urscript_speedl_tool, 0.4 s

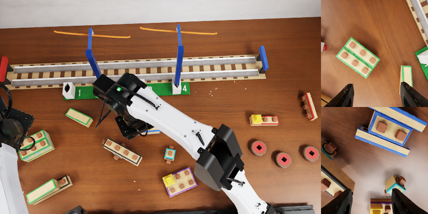R -62 773 237, 8 100 -4, 88 -5 47, 41. L -388 683 212, -34 88 31, 37 -18 91, 48. Camera 899, 0 93 37, 100 0 0

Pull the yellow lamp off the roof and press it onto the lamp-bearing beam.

speedl(in_tool([-0.073, -0.032, -0.007, -0.08, -0.05, -0.68]), a=5) # right
rq_move(143) # right
speedl(in_tool([0.000, 0.000, 0.000, 0.00, 0.00, 0.00]), a=5) # left
rq_move(121) # left
